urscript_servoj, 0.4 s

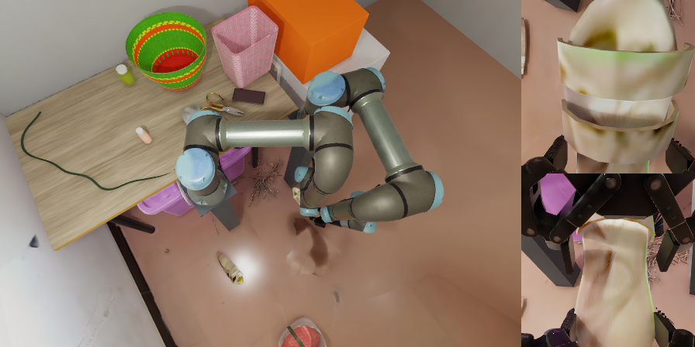R joints -108 0 99 -153 -126 -13, -289 -137 368, 65 40 -65, 25 -91 -32, 69. L joints 322 -8 99 -169 -107 37, -235 -130 384, -10 34 -94, 29 -89 -35, 88. Camera -349 259 1777, 28 -19 -94, -57 -82 0
servoj([-1.8930, -0.0037, 1.7266, -2.6655, -2.2078, -0.2239]) # right
rq_move(54) # right
servoj([5.6155, -0.1433, 1.7336, -2.9487, -1.8722, 0.6401]) # left
rq_move(0) # left

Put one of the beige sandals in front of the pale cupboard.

rq_move(169) # right
servoj([5.6487, -0.2731, 1.7932, -2.8708, -1.8649, 0.6738]) # left
